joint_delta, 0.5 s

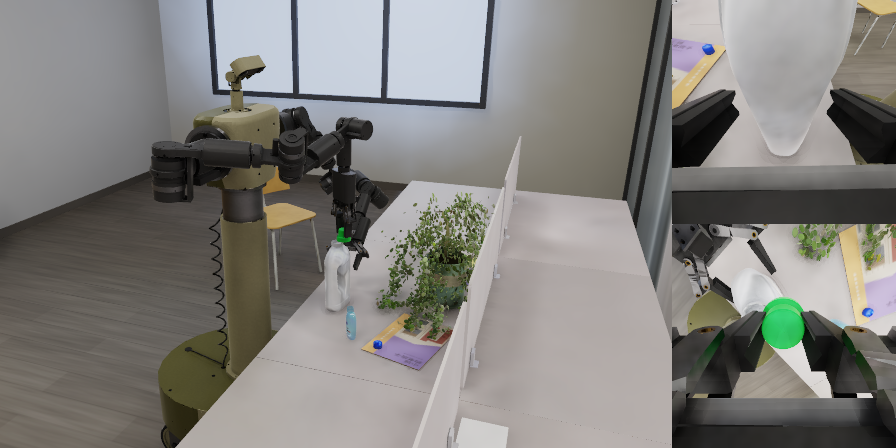R joints -5 112 26 -51 68 108 17, 357 9 282, 0 1 -100, 78 -62 0, 31. L joints -107 -62 144 -98 106 -48 -122, 332 67 127, -1 -81 -59, -100 1 0, 76. Camera 941 -1679 958, -32 88 -34, 94 34 0

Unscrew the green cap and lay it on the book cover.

R452368492510457417542469 L516519488489484505524502
